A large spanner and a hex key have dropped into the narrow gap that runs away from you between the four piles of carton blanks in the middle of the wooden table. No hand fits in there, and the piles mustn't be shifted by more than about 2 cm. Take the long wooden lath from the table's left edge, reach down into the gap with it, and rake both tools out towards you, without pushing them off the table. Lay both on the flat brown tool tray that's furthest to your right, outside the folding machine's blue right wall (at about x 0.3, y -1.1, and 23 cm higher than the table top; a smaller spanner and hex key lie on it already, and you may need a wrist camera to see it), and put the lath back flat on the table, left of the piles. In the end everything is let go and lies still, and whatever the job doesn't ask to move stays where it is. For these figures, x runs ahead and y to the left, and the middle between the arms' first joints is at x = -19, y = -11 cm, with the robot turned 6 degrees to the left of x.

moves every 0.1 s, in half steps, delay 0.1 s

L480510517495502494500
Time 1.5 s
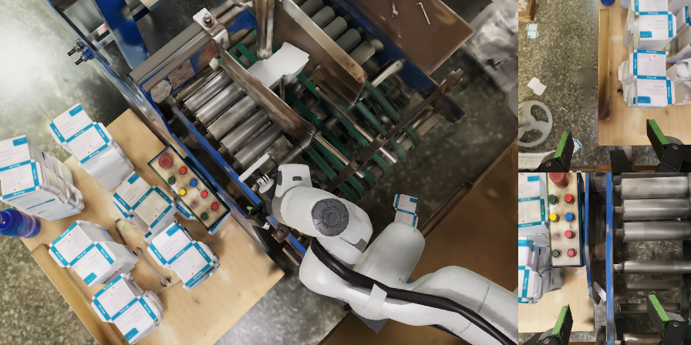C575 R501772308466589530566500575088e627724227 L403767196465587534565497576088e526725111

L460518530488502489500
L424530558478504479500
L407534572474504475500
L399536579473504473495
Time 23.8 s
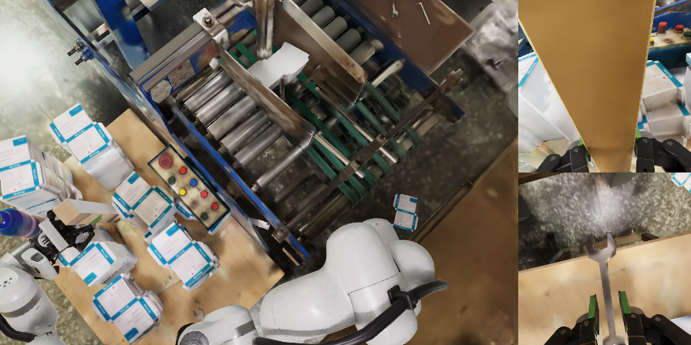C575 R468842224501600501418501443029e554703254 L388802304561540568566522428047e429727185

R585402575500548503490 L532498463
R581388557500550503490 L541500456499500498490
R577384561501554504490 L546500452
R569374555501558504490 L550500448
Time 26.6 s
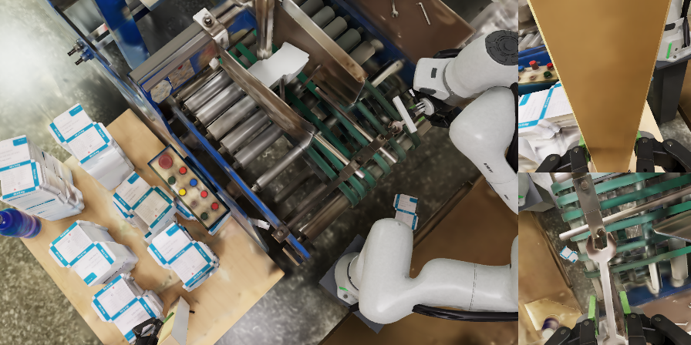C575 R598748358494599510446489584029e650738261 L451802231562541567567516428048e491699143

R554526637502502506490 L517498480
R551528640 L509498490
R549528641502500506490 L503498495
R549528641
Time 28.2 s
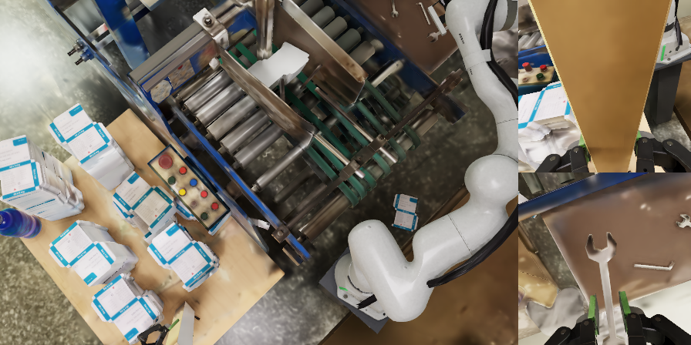C575 R642785440506598517447489584029e635746312 L454802227562541567567515428048e495700139

hold
hold
hold
hold
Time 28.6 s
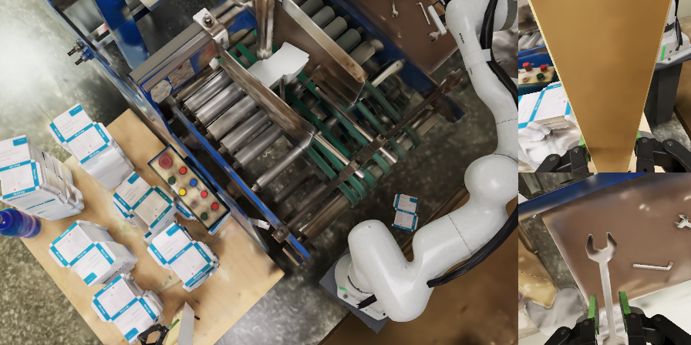C575 R642785440506598517447489584029e634746313 L454802227562541567567515428048e495700139

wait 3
R500526500493500504490
R501552502484500506490
R501578507478498508490
R500586510478498508490
R502570506487500506490
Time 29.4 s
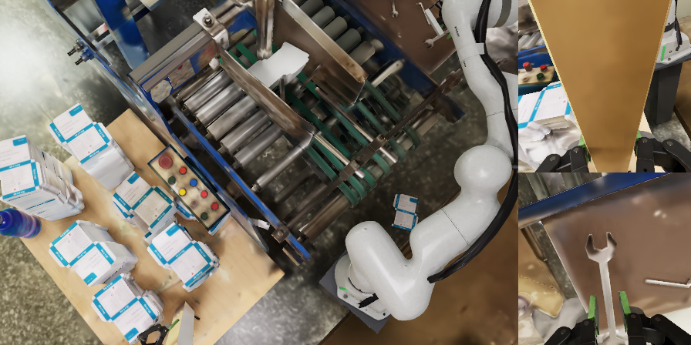C575 R642794440503600507446496584029e631750319 L454802227562541567567515428047e495700139

R505552503
R504530499
R502524499
R498514501
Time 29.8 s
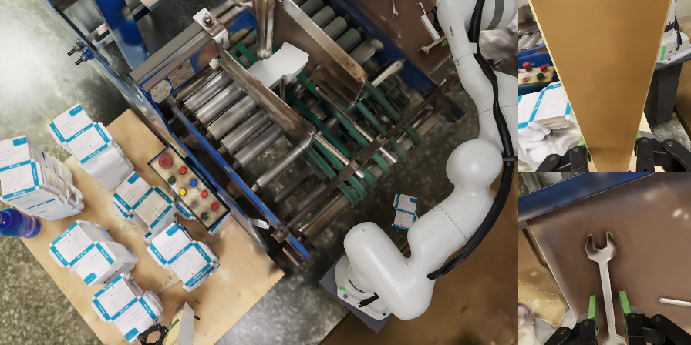C575 R643807440500600501446499584029e629755323 L454802227562541567567515428047e495700139

R498508501
R500502500500500500518
R500502500500500500518
R500502500500500500518
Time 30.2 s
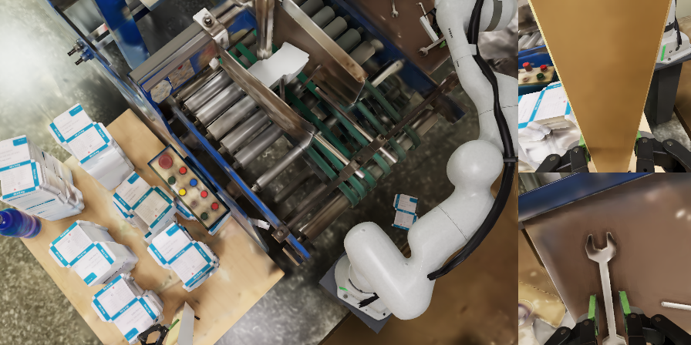C575 R642808440500600501446500584032e629755323 L454802227562541567567515428047e495700139

R500502500500500500510
hold
hold
hold
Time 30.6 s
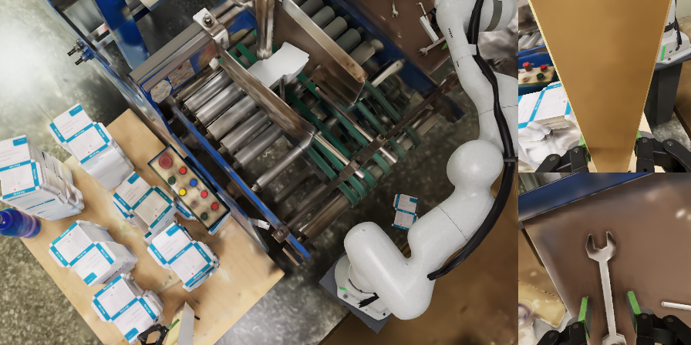C575 R642808440500600501446500584047e629756323 L454802227562541567567515428047e495700139

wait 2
R497468497504504499500 L502498499499500498490
R495436494507508499500 L503496497496500495490
R486386477513512500500 L491494489495502494490
R476364465514512501500 L479496481495502494490
R454368442512504508500 L478498477495500494490
